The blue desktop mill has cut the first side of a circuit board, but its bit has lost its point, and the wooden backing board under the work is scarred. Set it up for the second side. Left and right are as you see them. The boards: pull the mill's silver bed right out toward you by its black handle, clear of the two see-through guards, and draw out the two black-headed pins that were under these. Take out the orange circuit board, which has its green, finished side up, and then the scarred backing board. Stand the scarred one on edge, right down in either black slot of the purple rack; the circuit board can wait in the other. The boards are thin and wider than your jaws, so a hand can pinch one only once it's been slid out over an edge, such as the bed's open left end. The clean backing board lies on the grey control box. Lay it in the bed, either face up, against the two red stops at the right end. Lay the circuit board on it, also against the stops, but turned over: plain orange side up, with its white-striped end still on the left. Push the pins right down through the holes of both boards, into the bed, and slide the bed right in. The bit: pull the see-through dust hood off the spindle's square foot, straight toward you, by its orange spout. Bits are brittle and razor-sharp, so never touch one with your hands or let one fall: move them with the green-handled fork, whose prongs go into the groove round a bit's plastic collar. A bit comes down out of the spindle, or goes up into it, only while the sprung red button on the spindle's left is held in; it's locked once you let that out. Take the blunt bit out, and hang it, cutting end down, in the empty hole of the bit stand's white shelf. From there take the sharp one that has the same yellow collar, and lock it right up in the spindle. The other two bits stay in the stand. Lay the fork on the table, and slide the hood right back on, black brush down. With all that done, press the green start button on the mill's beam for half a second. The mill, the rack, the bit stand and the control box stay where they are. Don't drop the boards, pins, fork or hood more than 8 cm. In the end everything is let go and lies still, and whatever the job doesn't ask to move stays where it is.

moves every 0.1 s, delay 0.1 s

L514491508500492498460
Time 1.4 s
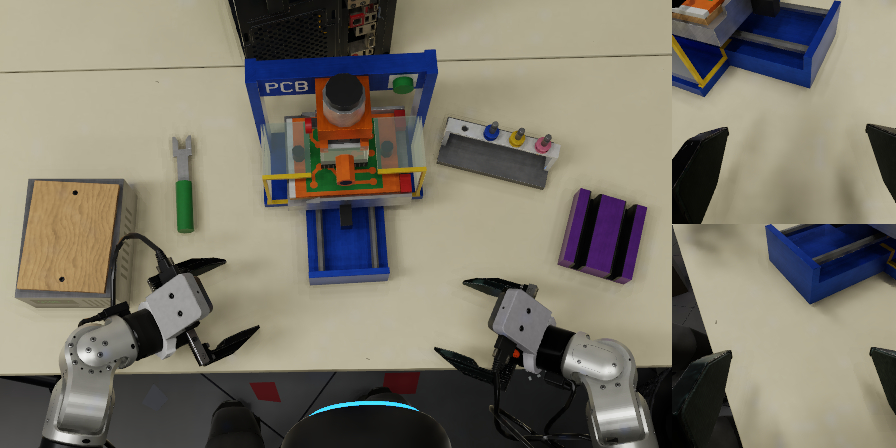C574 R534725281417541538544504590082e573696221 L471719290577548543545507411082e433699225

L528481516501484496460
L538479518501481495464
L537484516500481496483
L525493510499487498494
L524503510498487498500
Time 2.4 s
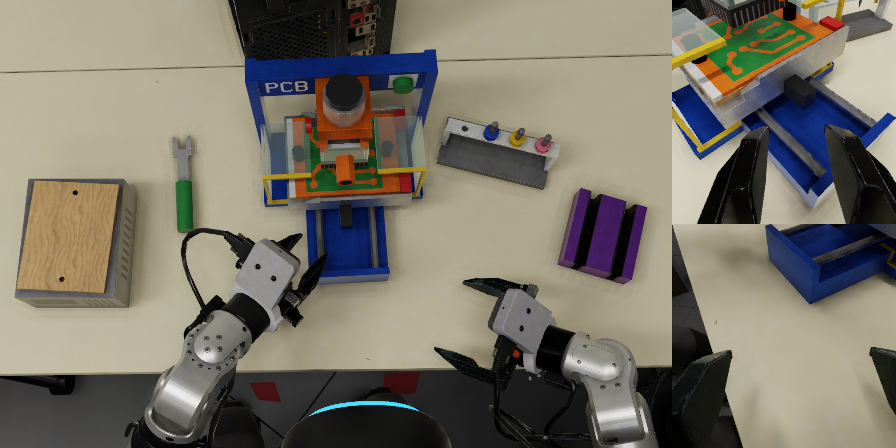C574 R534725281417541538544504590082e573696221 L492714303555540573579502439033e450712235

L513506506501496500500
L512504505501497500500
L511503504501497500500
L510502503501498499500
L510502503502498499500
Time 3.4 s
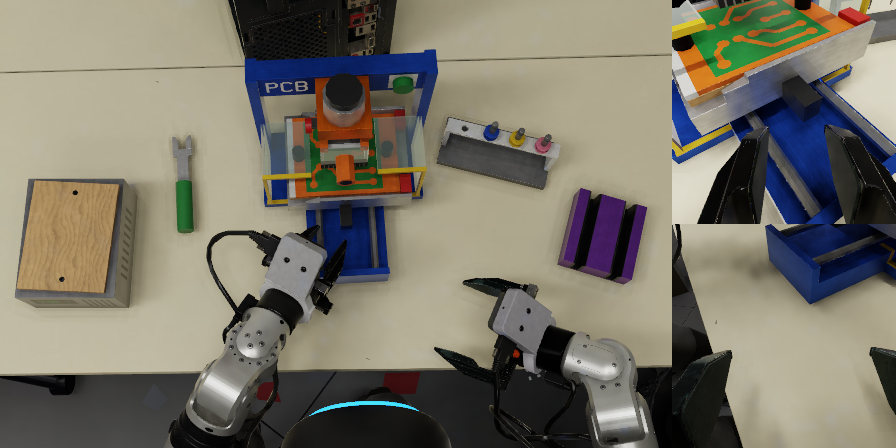C574 R534725281417541538544504590082e573696221 L497719307546539580586502449033e458715235

L506497499
L506497499
L506496498
L506497498
L504497499
L504497499
L504497499
L504497499
L504497499
L504497499
L503497499
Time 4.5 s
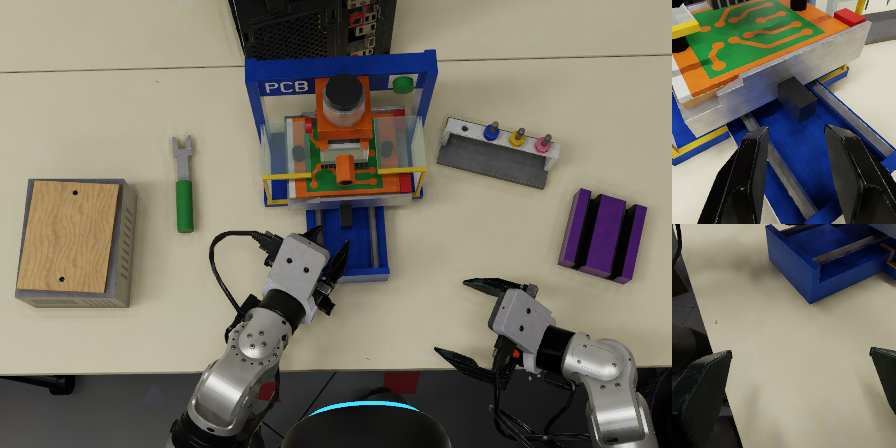C574 R534725281417541538544504590082e573696221 L498719307547539579586502449033e458715235

L502497500
hold
hold
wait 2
Le487496506
Le475490512
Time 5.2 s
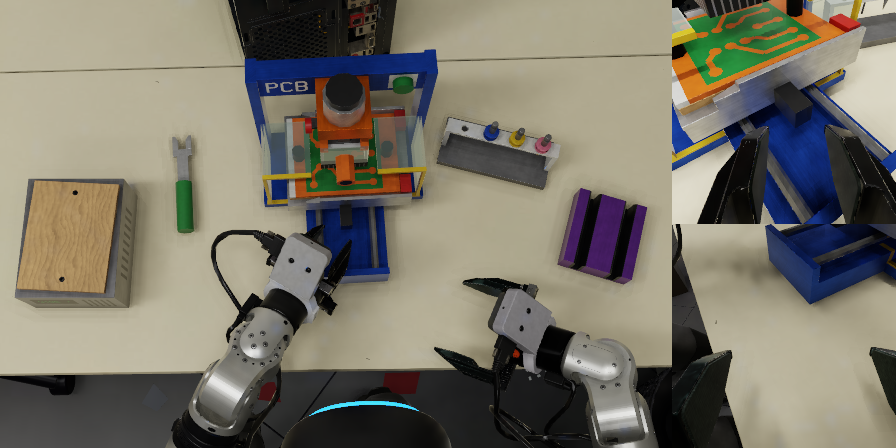C574 R534725281417541538544504590082e573696221 L498718307546538580586503449033e457714236

L503501498e468485516
L503503497498500498500e470482517
L502503498498500497500e473480518
L502503499497500497500
L501503499497499498500
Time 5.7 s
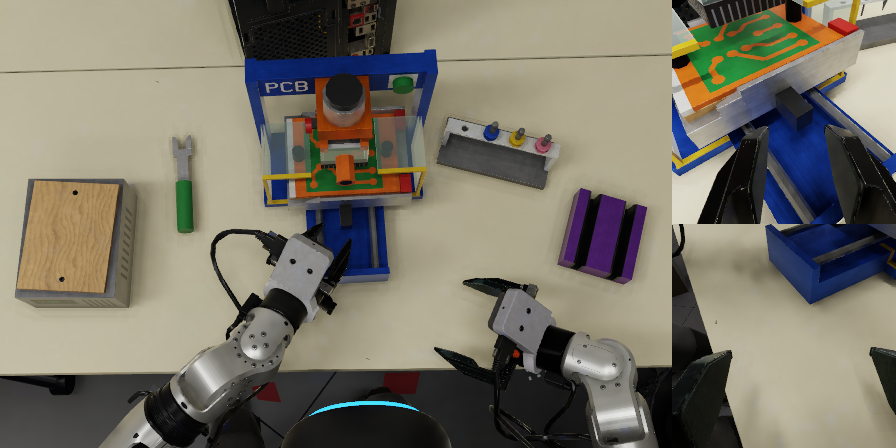C574 R534725281417541538544504590082e573696221 L498718307547537580585505448033e446708242

L499501501
L497500502
L497500502
L497499502
L497499503
L497499503
L497499503
L497499503
L497499503
L496500502
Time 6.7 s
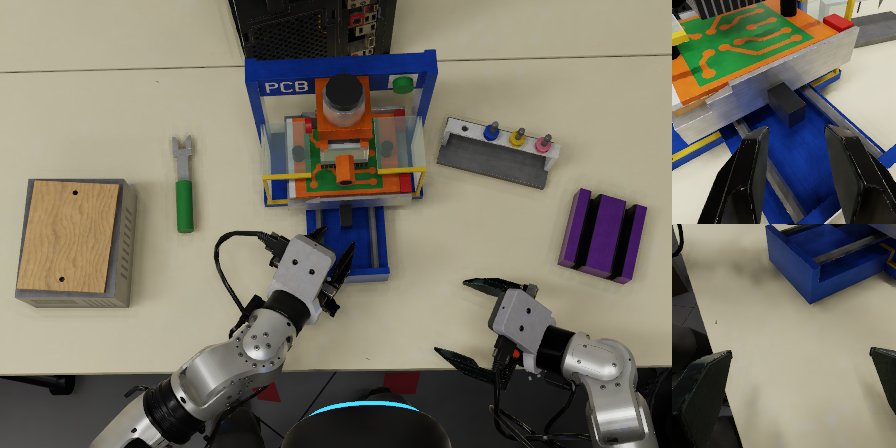C574 R534725281417541538544504590082e573696221 L499718307547538579585503448033e445707244

L497500502
L498500501
L498501501
hold
L498501501
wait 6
L503502505
L507504510501500499500
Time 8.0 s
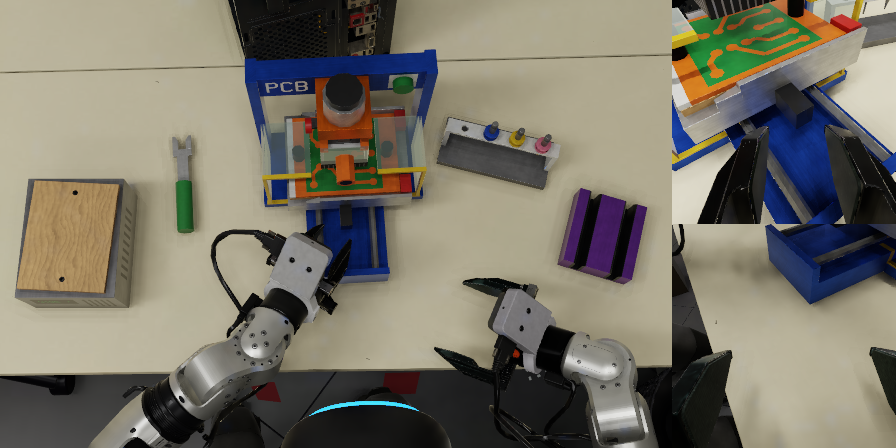C574 R534725281417541538544504590082e573696221 L498718307546538580586503449033e444707244

L510505514
L510505515501501499500
L507503510
L503502504
L502500500501501500467
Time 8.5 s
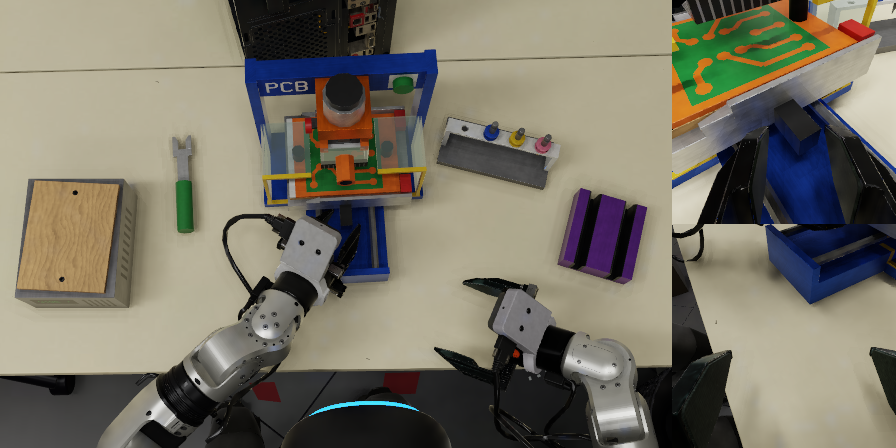C574 R534725281417541538544504590082e573696221 L501721312547538580586501449033e448707247

L503498500501501500467
L501499500501500500479
L501499501501500501479
L501499501501501500478
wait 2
L501499490
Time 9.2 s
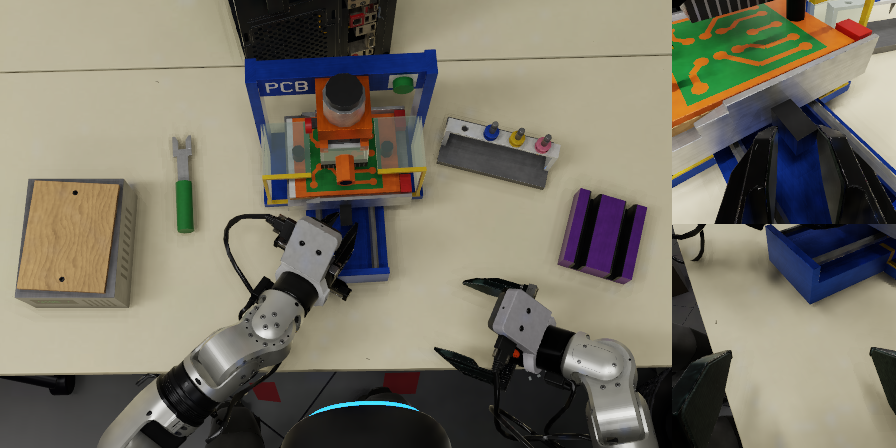C574 R534725281417541538544504590082e573696221 L501721312548537579585500448022e448707246

L502499479
L503499469
L503499467
L503498467
L503498467
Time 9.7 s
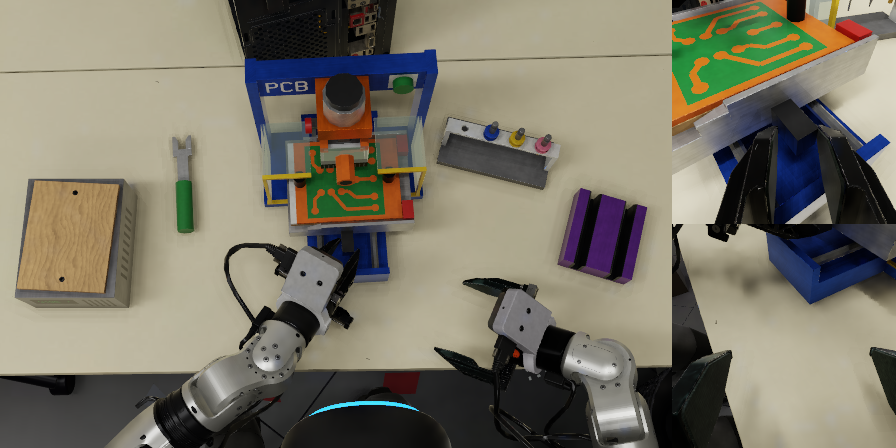C574 R534725281417541538544504590082e573696221 L502721303548537580586500448022e446708241

L503498467
L503498467
L503498471
L502498475
R494488507501503500460 L502498485
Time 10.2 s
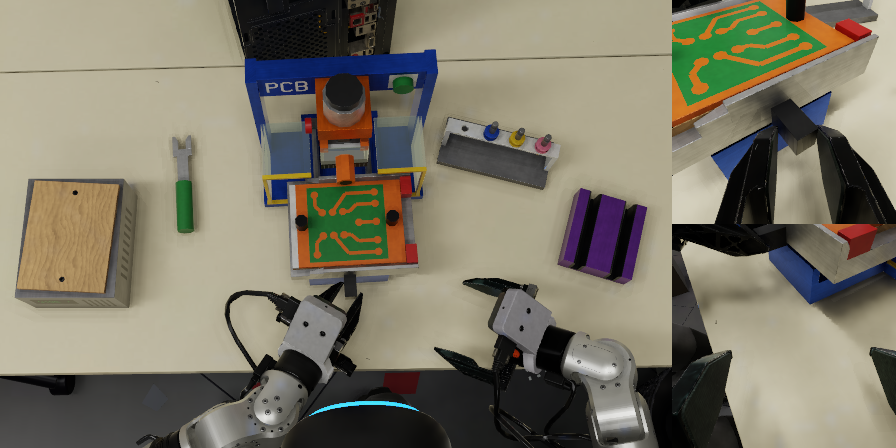C574 R534725281417541538544504590082e573696221 L503721290548537579585501448022e444709233

R489475513501506501460 L502498492
R487471514501506501466 L502498495
R487471516501507501485 L502498495
R486470518501508501495 L502498495
R488475515501507501500 L502498495
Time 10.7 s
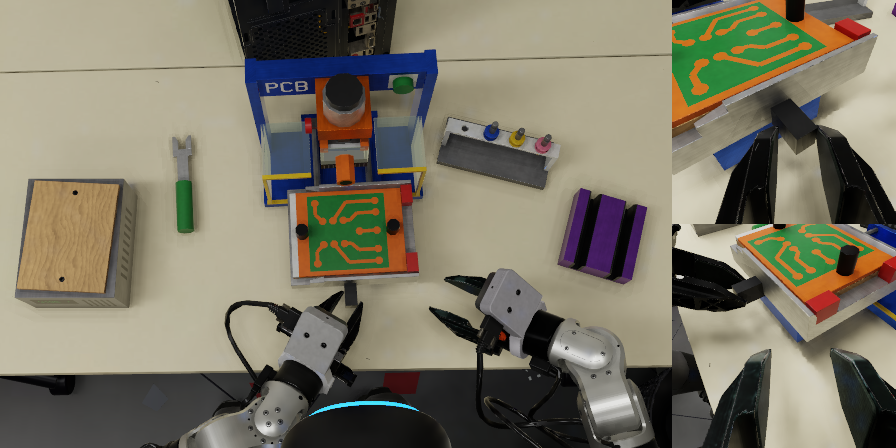C574 R528715287420539546551503586035e574696225 L503721288548537580585502448022e443708231

R488485519501509501500 L502498495500500500514e497498504
R487491526501512501500 L502498495500500500511e497498504
R486502530501513501500 L501494493503505496509
R488515529500513501500 L501490490507510492500
R495515519500509499500 L496483487511512491500
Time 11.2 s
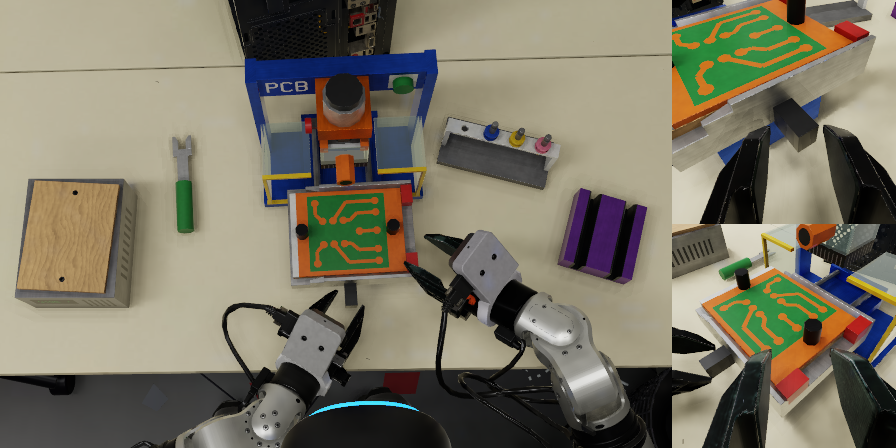C574 R521709298427534559563503577034e571699234 L502720287550535580584502446031e441706231

R499509509500504498500 L492478487513513490500
R501502503 L483474490510512493500
R501499502 L476471495506510495500
R500498502 L481476498503506496500
R500498502 L488482511497503499500
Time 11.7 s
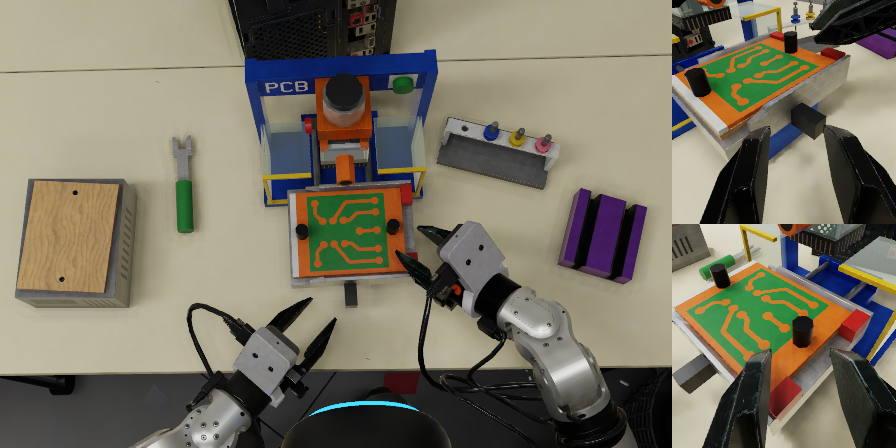C574 R520713300430535562567504574034e568702236 L493712284564521574575505434031e429693227

R500498502 L491490524491502505500
R500498502 L489497529487501509500
R500498502 L490502524485500509500
R500498502 L490505519487499508500
R500498502 L492506512491499506500
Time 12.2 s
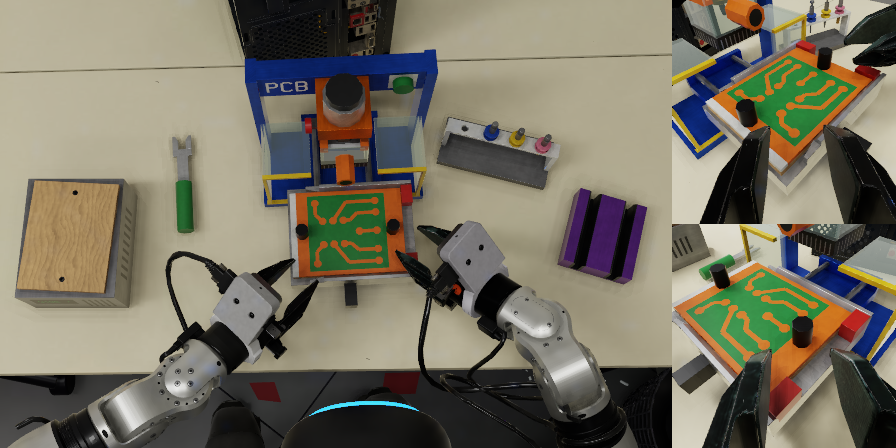C574 R520713300430535562567504574034e568702236 L489707294564534569572504431031e426685236

R500498502 L493506510493499505500
R500499501 L493504511494499505500
L492503512495499505500
L492503510495499504500
L493502509496499504500
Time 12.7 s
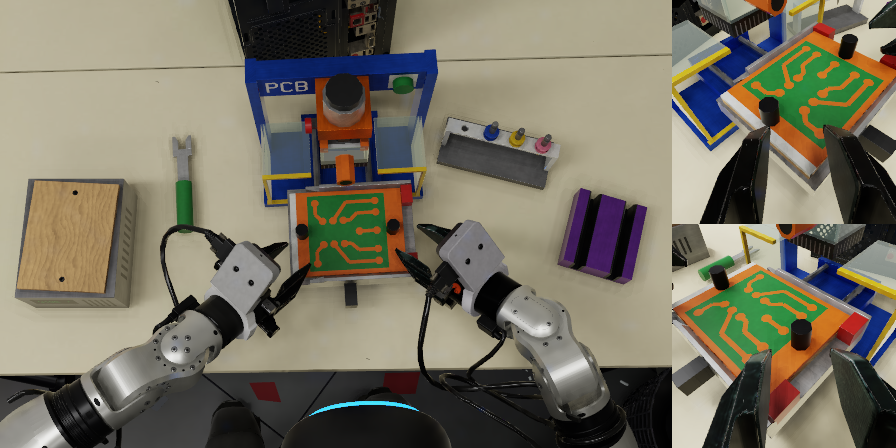C574 R520712301430535562567503574034e568702236 L487708299562544565572502431031e426682241

L494501510496499504500
L494501510497499504500
L494501509497499503500
L495502505498499502500
L497501503
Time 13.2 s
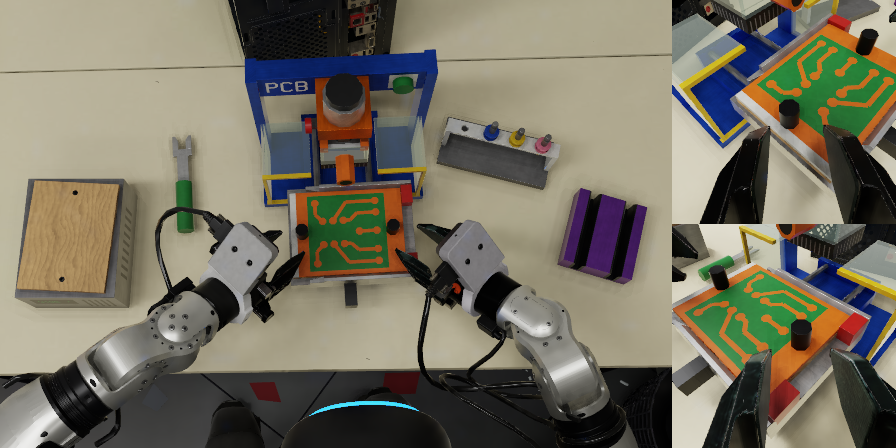C574 R520712301430535562567503574034e568702236 L486708302559550563572502431031e426681244

L498500502
L498500503
L498499503
L498499503
L498499503
L498499503
L498499503
L498499503
L498499503
L498499502
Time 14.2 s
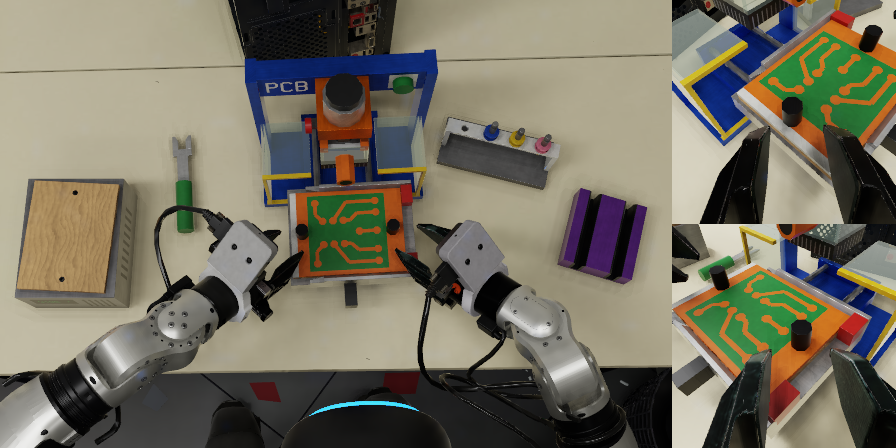C574 R520712301430535562567503574034e568702237 L485708302559551563572502431031e427681245

hold
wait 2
R495503506 L504503506
R490506511 L509507510
R487509516500501499500 L512512513
R486512516 L510515514
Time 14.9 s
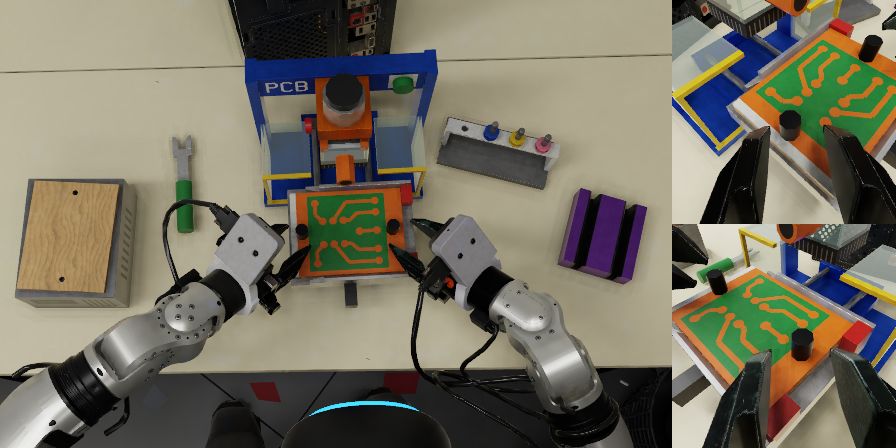C574 R518713303430535562567502574034e567702238 L488709304560550562572500430031e428683247

R491509510 L505511509
R496505504 L500506504
R499501501501500500465 L499502501500500501468
R499499501501500500465 L500501500500500501468
R499499501500500500480 L500501500500500501482
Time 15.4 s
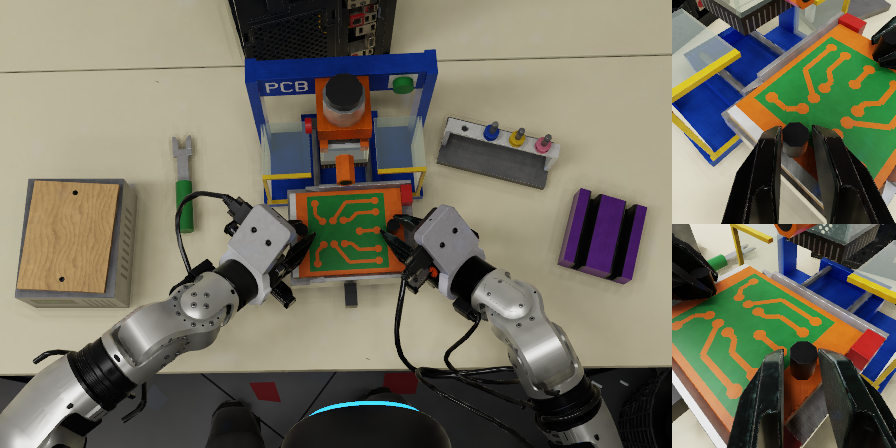C574 R515716306431536563567501574020e565703242 L490712307559551562572500431018e431686250

R500501500499500500487 L500501500500500501487
R500500501500500501487 L500501500500500501487
R500500501500500500487 L500500500500500501487
L501500499
L501501499
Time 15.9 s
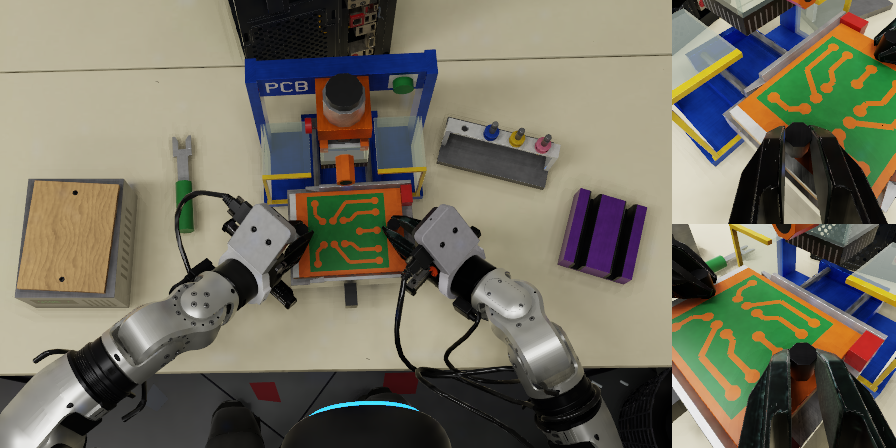C574 R515716306431535563568501574013e565703242 L490712308559551563573501431014e431686250

L501500500
hold
R499497500 L500493499
R499495500 L500487500
R500493500 L500483500
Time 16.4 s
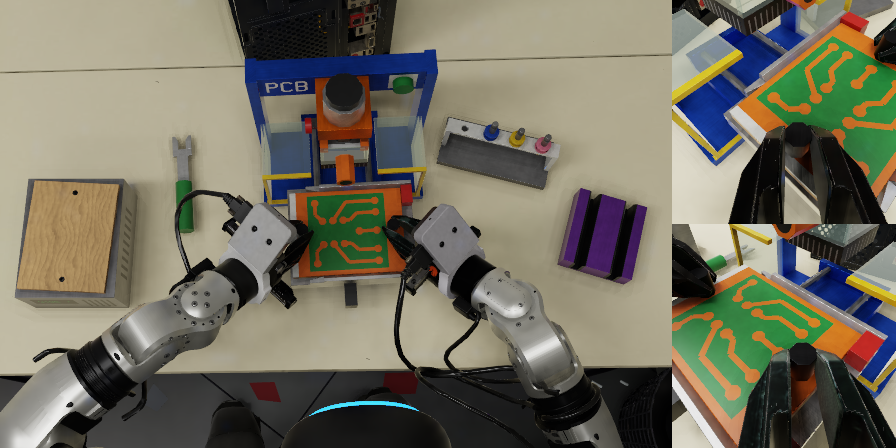C574 R515716306431536563567501574013e565703242 L490711308559552562573501431013e431686251

R501493501 L501488500
R501493501 L501490499
R501494501 L501490499
R501493501 L501489500
R500493501 L501489500
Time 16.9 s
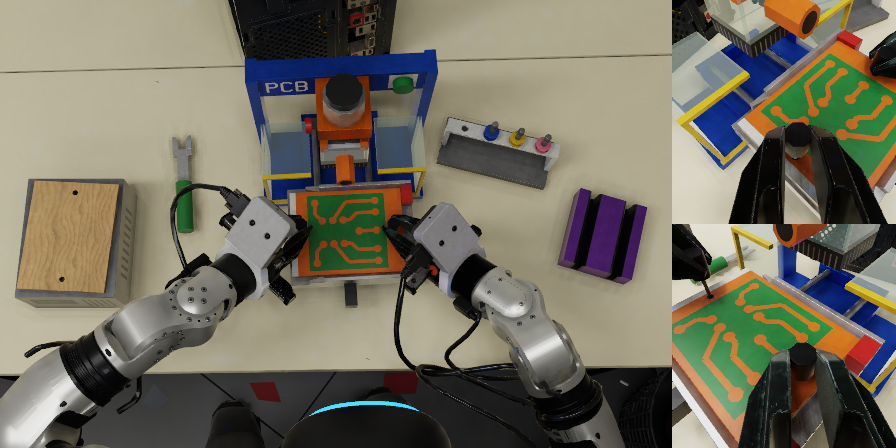C574 R515714306431537563567501574013e565703243 L490707308558552563573501431013e430683252

R500493502 L500490500
R500493502 L500490499
R501495501 L501492499
R501496501 L501495500
R501497501 L501497500
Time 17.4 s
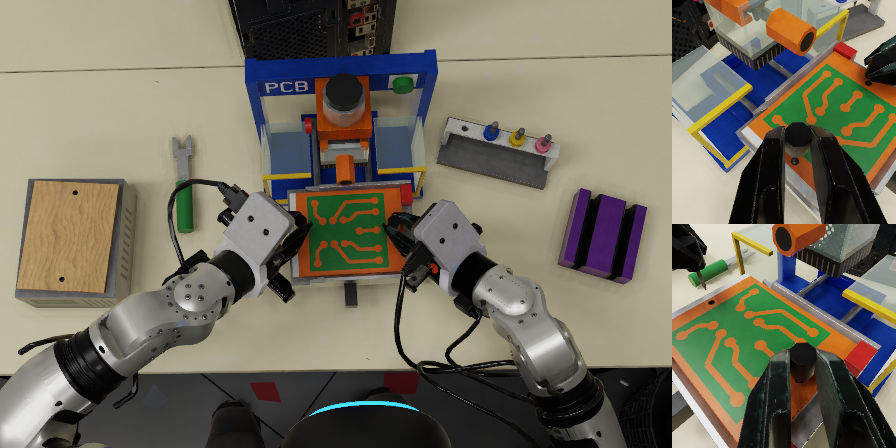C574 R515713306431537563567500574014e565702244 L490704308558552563573501431013e430681252

R500497501 L500498500
R500497501 L500498500
R500497501 L500498501
R500497501 L501498500
R500497501 L500498501
R500497501 L501498500
R500497501 L501498500
R500497501 L501498500
R500498500 L501498500
L501498500
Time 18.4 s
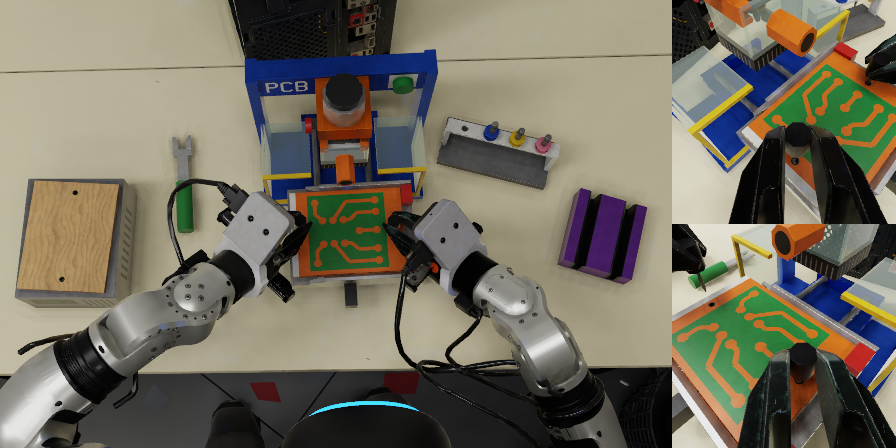C574 R515712306431536563568500574014e565702244 L490703308558552563573501431013e430681252

hold
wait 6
L489498498
R500501500 L478497495
L481496496
R496501500 L485494497
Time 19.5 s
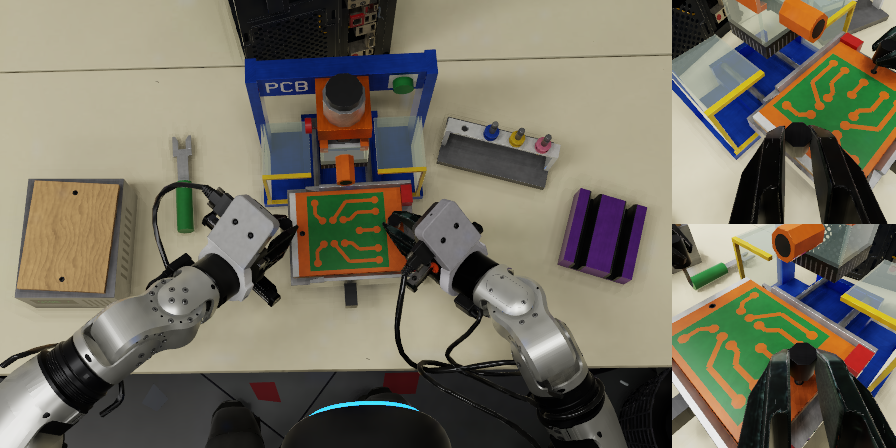C574 R515712306431536563568500574014e565703244 L485703306558553562573501432013e428679249

R493501500 L485494497
R492501500 L482496497500499501490
R493501499 L489495499
R490501499 L495497500
R488500499 L498500500
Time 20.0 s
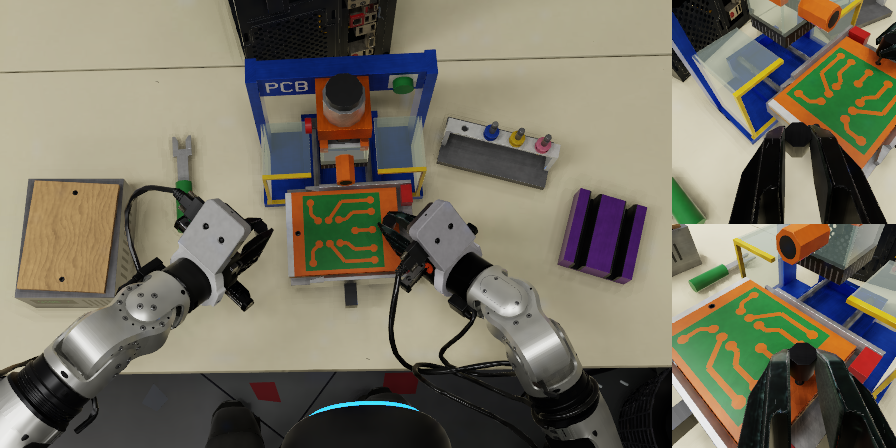C574 R513712306432536564568501573014e564703244 L479701305557553563573502432013e425674243

R487500499 L498501500
R488500499 L498501500
R489501499 L498501500
R489501499 L498501501
R490501499 L498501501
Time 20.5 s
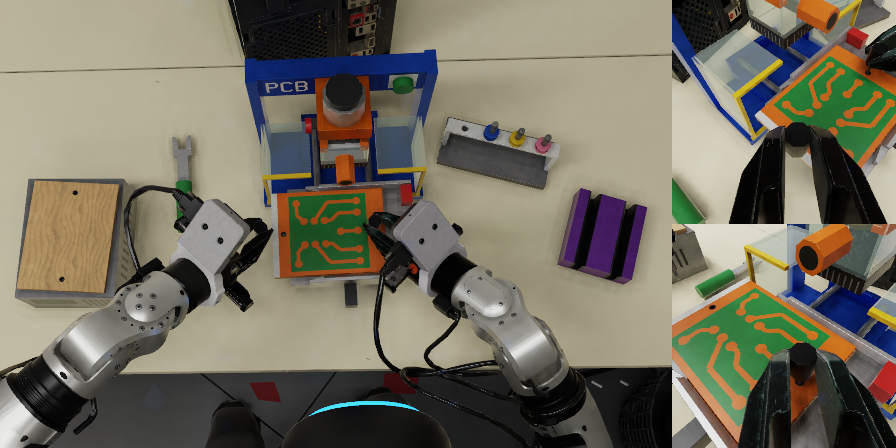C574 R509712306431535563568501573014e561704246 L479701305558552563573502431013e425674243

R493500499 L498501501
R495500499 L498502501
R496500499 L498502501
R496500499 L498502501
R497500499 L498502500
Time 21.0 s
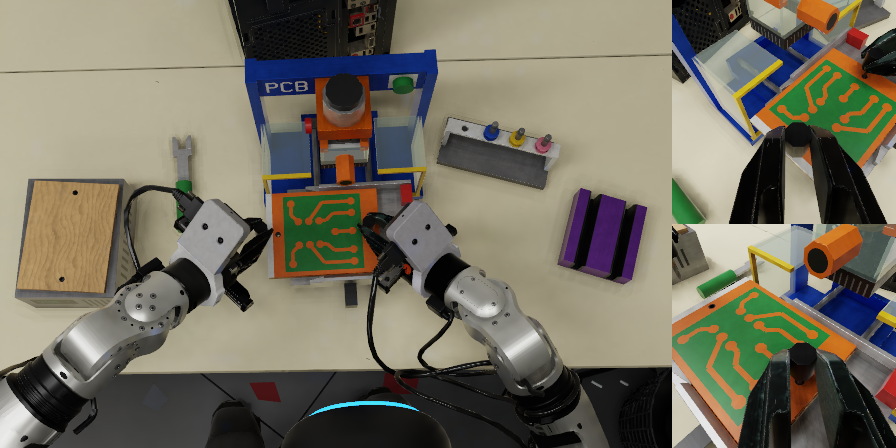C574 R508712306431536563568501573014e561705246 L479701305558552563573502431013e425674243

R497500499 L498502500
R496500499 L498501500
R497500499 L498501501
R497500499 L498501501
R497500499 L498501501
R497500499 L498501501
R497500499 L498501501
R497500499 L498501501
R497500499 L498501501
R497500499 L498501501
R497500499
R497500499
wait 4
R500498500
R500497500
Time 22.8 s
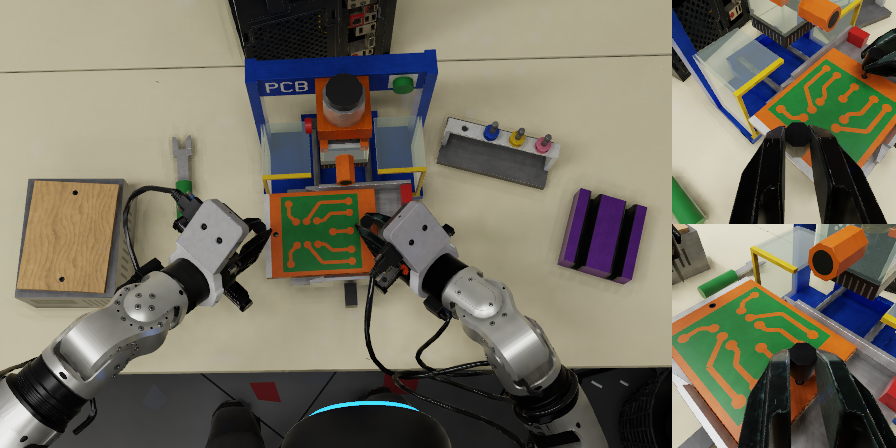C574 R507712306431536563568500573014e560705246 L479701305558552563573502431013e425674243

R500495500
R500494501
R501496501
R501498501
R499498501
